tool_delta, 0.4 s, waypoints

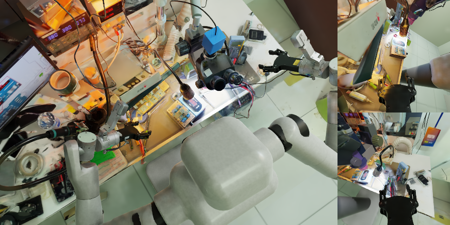R 389 899 447, -65 60 47, 61 3 79, 70. L -108 1001 192, 66 66 37, 71 -38 -59, 70. Camera 1131, 0 97 25, 100 0 0

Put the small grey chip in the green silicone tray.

L532545569483472539500
